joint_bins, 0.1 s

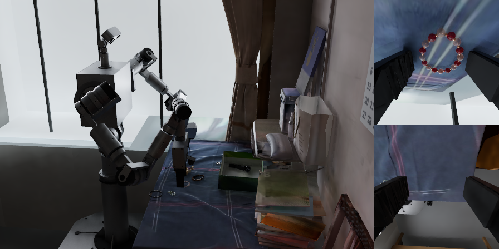R joints 129 -60 -64 -102 44 147 18, 349 -437 212, 2 4 -100, 2 -100 -4, 72. L joints 47 77 -29 -99 -54 116 -17, 253 337 17, -15 42 -89, -94 -33 1, 68. Camera 512 -1773 921, -10 93 -34, 99 11 0

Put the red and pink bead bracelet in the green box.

128 128 128 128 128 128 128 255 128 128 128 129 129 127 127 101
